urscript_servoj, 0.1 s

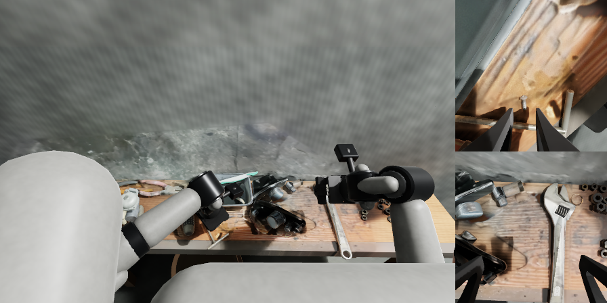R joints 25 18 11 -149 37 89 19, 418 -222 156, 53 3 -85, 3 -100 -1, 89. L joints -5 35 -43 -119 -10 81 -33, 390 106 29, 7 -11 -99, -79 -61 1, 21. Torso joints 562. Base. Camera 64 60 671, 70 1 -71, 0 -100 -1
servoj([0.4294, 0.3187, 0.1940, -2.6049, 0.6412, 1.5548, 0.3340]) # right
rq_move(2) # right
servoj([-0.0935, 0.6177, -0.7448, -2.0736, -0.1741, 1.4116, -0.5692]) # left
rq_move(196) # left
set_torso([0.562])
set_base([0.000, 0.000, 0.0000])

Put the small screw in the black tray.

servoj([-0.0971, 0.6177, -0.7448, -2.0736, -0.1741, 1.4089, -0.5692]) # left
rq_move(192) # left
set_base([0.000, 0.000, 0.0001])
